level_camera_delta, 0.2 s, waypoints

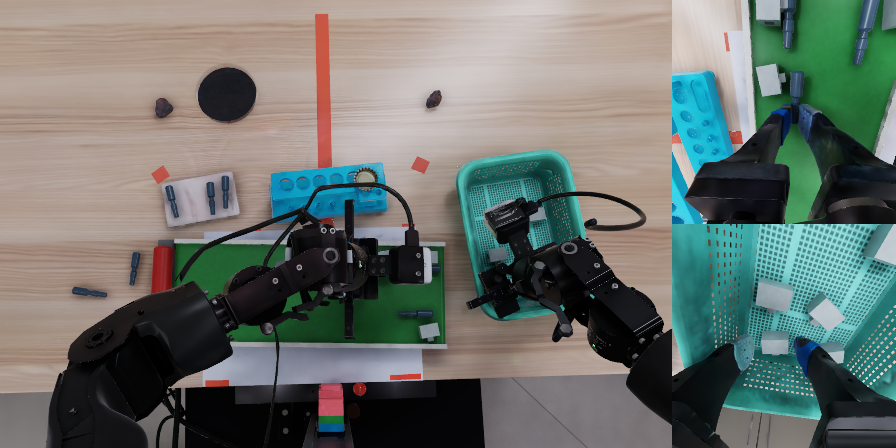R 247 831 60, -1 100 1, 92 0 40, 39. L 49 805 69, 31 95 0, 0 1 -100, 7. Camera 856, 1 99 17, 100 -1 0

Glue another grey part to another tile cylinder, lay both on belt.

R501505499499500500492 L501506497500501500493
